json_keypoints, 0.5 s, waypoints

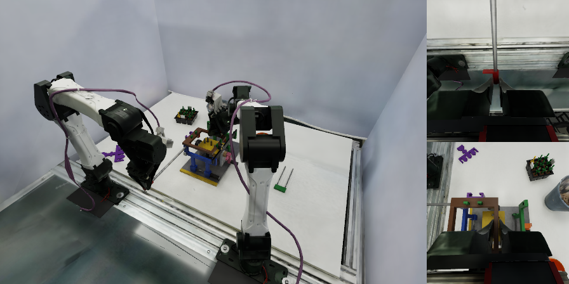R 345 15 152, 0 87 -50, 100 -1 -1, 11. L 19 73 139, 26 0 -97, -1 -100 0, 14. Camera -290 -340 692, 68 37 -63, 47 -88 -1
{"right": {"points": [345.0, -88.8, 212.3, 329.6, 15.3, 152.5, 360.8, 15.0, 152.1]}, "left": {"points": [-12.2, 73.4, 254.5, 19.0, 56.0, 138.7, 19.5, 89.8, 138.7]}}

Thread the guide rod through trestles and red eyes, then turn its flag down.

{"right": {"points": [346.4, -88.6, 213.1, 336.9, 15.5, 153.3, 356.9, 15.3, 153.2]}, "left": {"points": [-3.5, 73.4, 254.5, 27.7, 62.6, 138.7, 28.2, 82.6, 138.7]}}
